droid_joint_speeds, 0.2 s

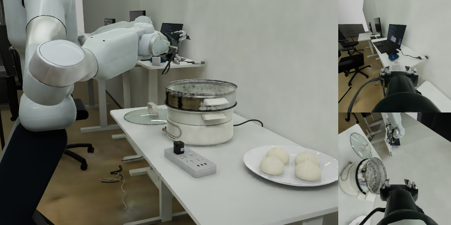R joints -67 31 18 131 -25 -4 -17, 474 -90 379, 75 64 -16, 26 -5 97, 70. L joints 29 -42 -13 -84 -82 24 -75, 599 641 292, 46 72 -52, 85 -53 1, 74. Camera -47 -1260 501, 35 90 -27, 93 -36 0

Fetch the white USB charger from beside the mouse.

[0.21, 0.16, -0.19, 0.03, -0.04, -0.25, -0.17, 0.24, 0.11, 0.04, 0.36, 0.28, 0.57, -0.68, 0.44, 0.22]
